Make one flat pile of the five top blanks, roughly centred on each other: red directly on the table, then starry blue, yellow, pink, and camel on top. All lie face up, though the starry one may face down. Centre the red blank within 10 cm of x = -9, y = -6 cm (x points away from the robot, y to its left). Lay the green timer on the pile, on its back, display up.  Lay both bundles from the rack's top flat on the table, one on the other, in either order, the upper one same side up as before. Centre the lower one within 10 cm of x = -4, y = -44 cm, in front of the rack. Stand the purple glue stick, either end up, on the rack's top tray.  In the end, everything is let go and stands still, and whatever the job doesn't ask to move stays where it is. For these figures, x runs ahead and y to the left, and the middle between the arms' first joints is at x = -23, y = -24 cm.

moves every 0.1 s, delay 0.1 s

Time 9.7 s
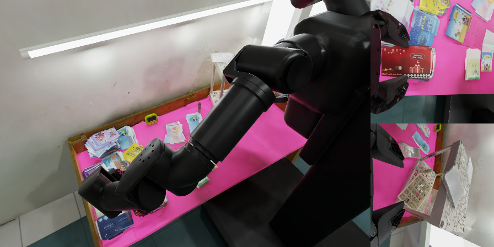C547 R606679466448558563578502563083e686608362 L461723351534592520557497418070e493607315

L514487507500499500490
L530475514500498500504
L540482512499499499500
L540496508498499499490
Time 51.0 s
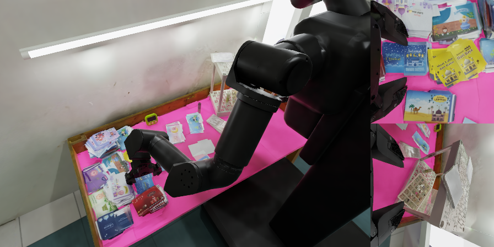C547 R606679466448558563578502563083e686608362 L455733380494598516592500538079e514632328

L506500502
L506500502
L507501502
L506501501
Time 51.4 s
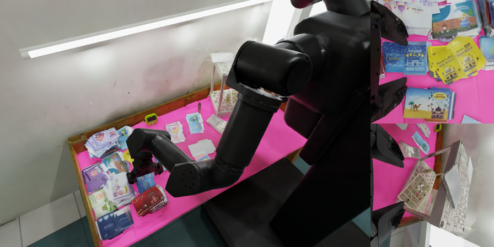C547 R606679466448558563578502563083e686608362 L457733381494598516592500538079e515632328

L504501500
L502501500
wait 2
L501499499
L501497499
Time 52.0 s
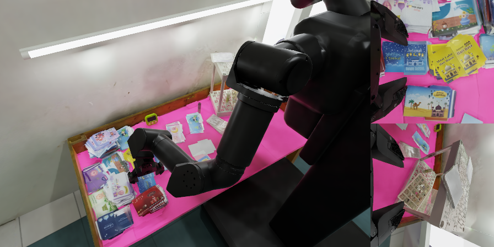C547 R606679466448558563578502563083e686608362 L458733381494598516592500538079e516633327

L499497499
L496497499
L493498498
L491499498
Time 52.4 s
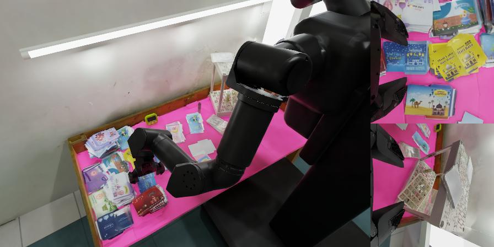C547 R606679466448558563578502563083e686608362 L458732380495599516593499538079e516632327

L493500499
L495500500
L496500500
L500500500
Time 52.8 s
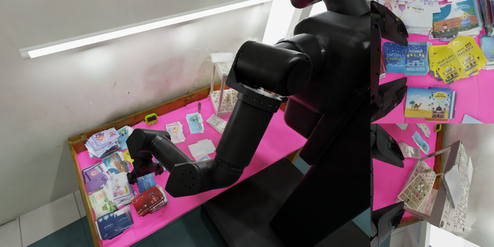C547 R606679466448558563578502563083e686608362 L457733380495599516592499538079e515632327

hold
hold
hold
hold
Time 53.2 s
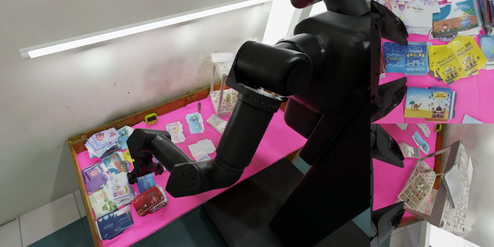C547 R606679466448558563578502563083e686608362 L457733380494598516592499538079e515632327

L500500500
L500501500
L503501501
L505501502
L505500502
L503500501
L501498501
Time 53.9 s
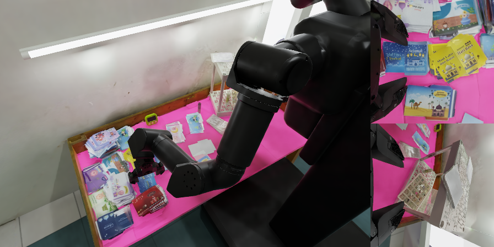C547 R606679466448558563578502563083e686608362 L458733381494598516592500538079e516633327

L501495501
L500493501
L498492500
L494494499500500500504
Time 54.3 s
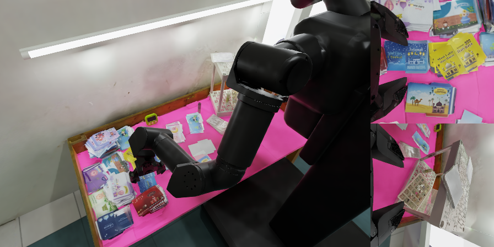C547 R606679466448558563578502563083e686608362 L459731381494599516592499538079e516632327

L492497498
L492499498
L495499500
L496498501
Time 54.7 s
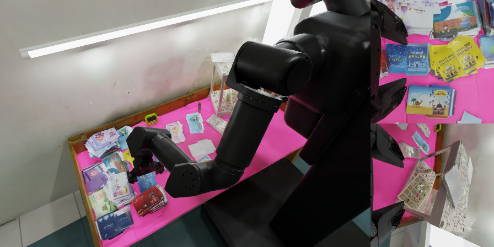C547 R606679466448558563578502563083e686608362 L458731380495599516592499538082e515632326

L496498501
L497499501
L497499501
L498499501
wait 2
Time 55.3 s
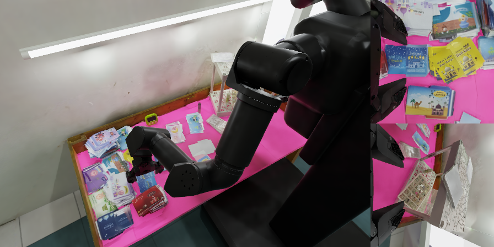C547 R606679466448558563578502563083e686608362 L457730380495599516592499538083e515632327

hold
L498501501
L498502501
L499504500
L500507500
L501505500
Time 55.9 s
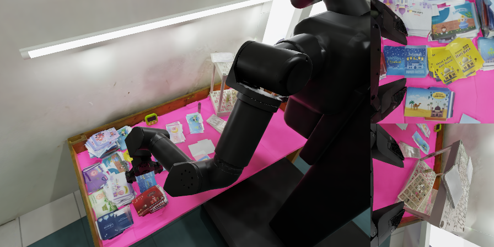C547 R606679466448558563578502563083e686608362 L456731380494599516592499538083e514632327

L502503501
L502503501
L502503501
L502502501
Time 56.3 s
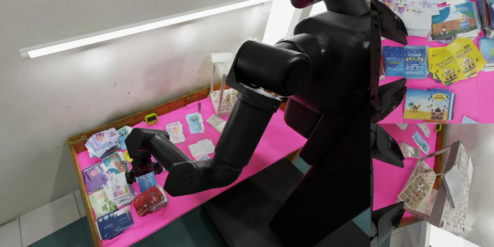C547 R606679466448558563578502563083e686608362 L456732380494599516592499538083e514632328

L502501501
L502501500
L502501500
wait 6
L501500501
hold
hold
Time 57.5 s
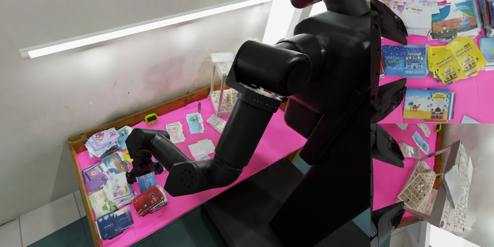C547 R606679466448558563578502563083e686608362 L456733381494599516592499538083e514632328

hold
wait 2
L500500500500500500483
L500500500500500500483
L500500500500500500486
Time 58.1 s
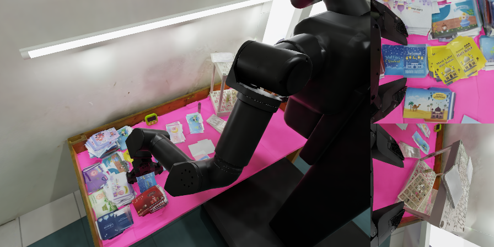C547 R606679466448558563578502563083e686608362 L456732380494599516592499538074e515632328

L502500501500500500492
L503501501501500500495
L503501501501501499495
L503501501
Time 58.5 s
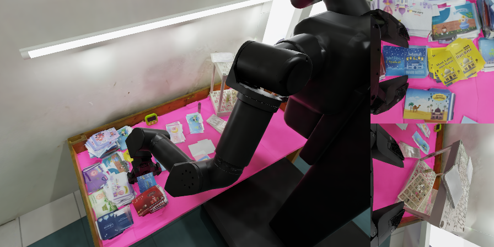C547 R606679466448558563578502563083e686608362 L456732380493598516592500538070e515632327

L503501501500500499506
L503502501
L503502501
L503501501
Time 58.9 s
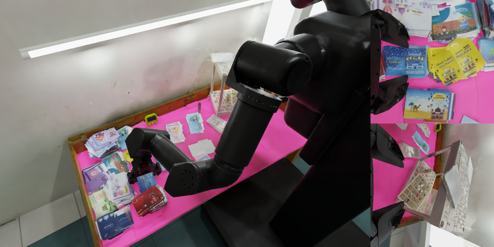C547 R606679466448558563578502563083e686608362 L456732380493598516592500538070e515632327

L503501501
L503501501
L503501501
L503501501
L503501501
L504502501
L504500501
L504497501
L503492500
L499488499
L495491499
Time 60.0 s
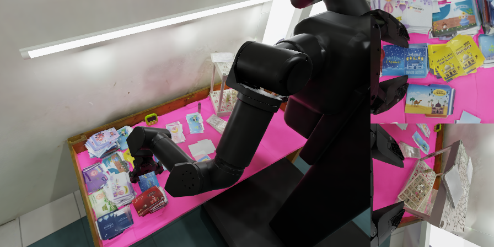C547 R606679466448558563578502563083e686608362 L458730381495599516592498538070e515632327

L495496499
L497498499
L497498499
L497498499
L497498498
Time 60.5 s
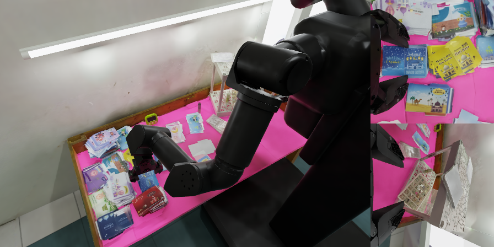C547 R606679466448558563578502563083e686608362 L457729381495598516592499538070e515632326

L498499499
hold
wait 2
L499493500
L499486500
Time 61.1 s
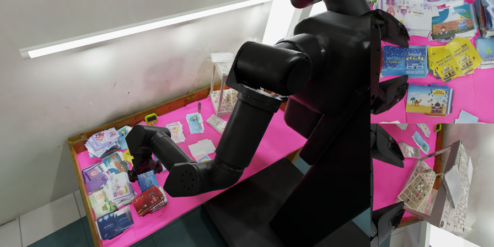C547 R606679466448558563578502563083e686608362 L457728381495599516592499538070e515631325

L512474502500501500500
L528467504500502500500
L535479506501507500500
L537494505501511500500
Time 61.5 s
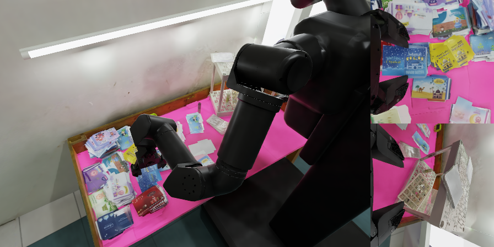C547 R606679466448558563578502563083e686608362 L463718382494598516593499536070e516630321

L538501503500512500500
L537501503500512500500
L537500503499512500500
L537501504499512500500
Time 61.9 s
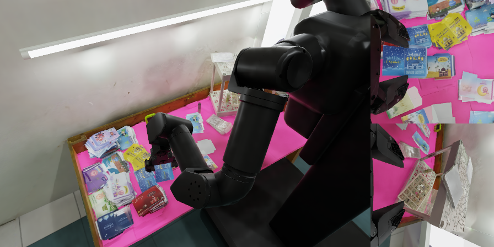C547 R606679466448558563578502563083e686608362 L478717384497598518598499520070e520628315

L537501505500512500500
L538501504500512500500
L537501504500512500500
L537501504500512499500
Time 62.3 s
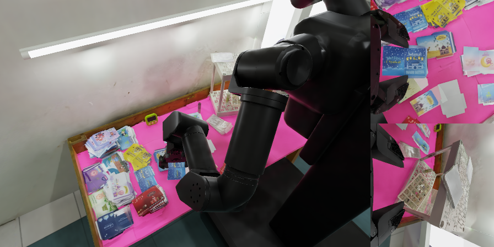C547 R606679466448558563578502563083e686608362 L493717386499598518600500503070e521626311

L538500504500512499500
L538500504500512500500
L538501505500512500500
L538501505500513500500
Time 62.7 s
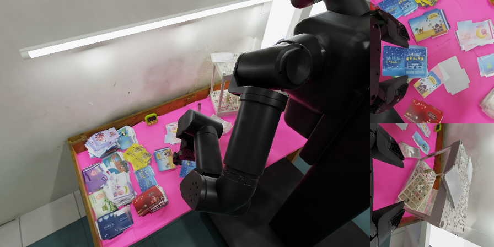C547 R606679466448558563578502563083e686608362 L507717388503598517599500486070e521625309

L537500505500512500500
L537499505500512500500
L537500506500512500500
L537500506500512500500e500505507
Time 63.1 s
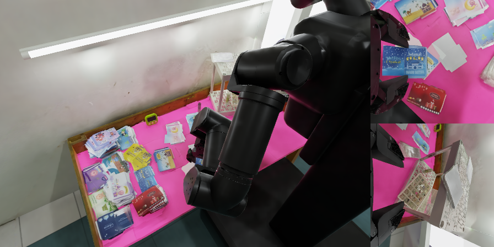C547 R606679466448558563578502563083e686608362 L522717389505599516595500470070e520625310

L537500506500512499500e501506508
L540500506501512499500
L538499507501512500500
L537503506500512500500
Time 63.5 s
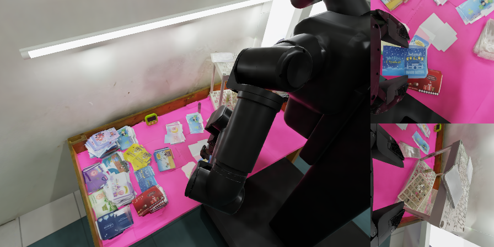C547 R606679466448558563578502563083e686608362 L537717391508599515589500454070e519627314

L536507507500512500500
L531508505500510499500
L522512504501505499500
L513517503
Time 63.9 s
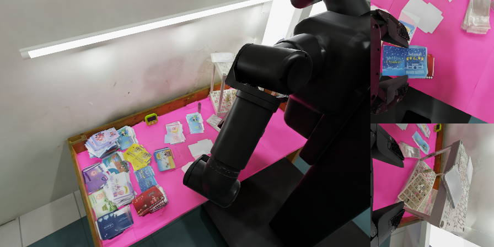C547 R606679466448558563578502563083e686608362 L550720393510598514581500442070e519630319

L510517501
L509514500
L508511500e514505500
L507509500e514504499
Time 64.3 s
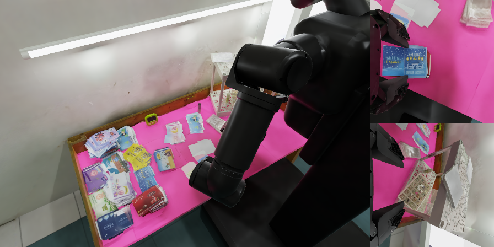C547 R606679466448558563578502563083e686608362 L553727394510598515581501441070e523632320

L506507500
L505506500
L503506501
L501507501
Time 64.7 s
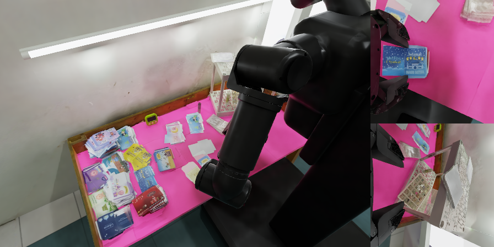C547 R606679466448558563578502563083e686608362 L554729394510598515581500441070e526633319

L501504500
L502502500
L503502500
L502502500500500500514
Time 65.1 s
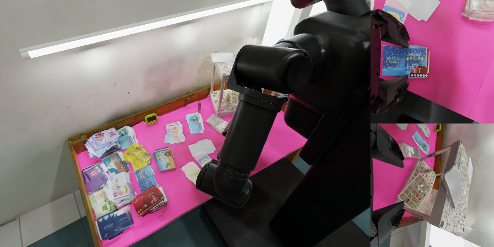C547 R606679466448558563578502563083e686608362 L554731394510598515581501441070e527633320

L502501500500500500510e506501499
L502501501500500500508e506501499
L502501500
hold
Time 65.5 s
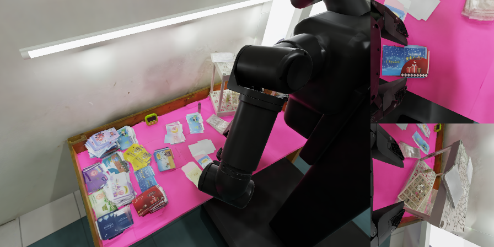C547 R606679466448558563578502563083e686608362 L555731394510598514581501441081e528633319

hold
hold
hold
hold
hold
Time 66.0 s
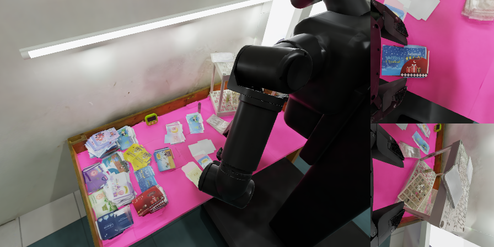C547 R606679466448558563578502563083e686608362 L555731394510598515581501441081e528633319

hold
L492479501
L484459503
L473463507502495500500
L469477507502490500500
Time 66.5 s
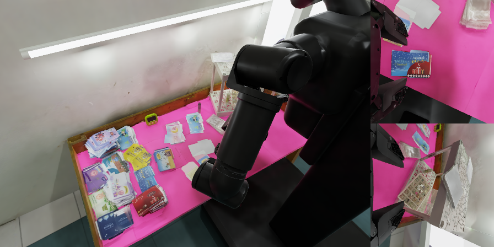C547 R606679466448558563578502563083e686608362 L549720395510598516582500443081e524632318

L478490501500492500500
L477496503501491500500
L470499503502486499500e518499487
L473499504502488500500e519500490
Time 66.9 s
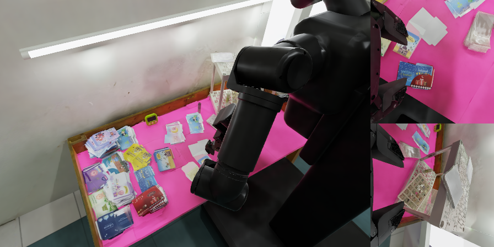C547 R606679466448558563578502563083e686608362 L538717397508598519590501457081e525630316

L473501501501488500500
L469501504502486500500
L473500503501488500500
L474500502501488500500
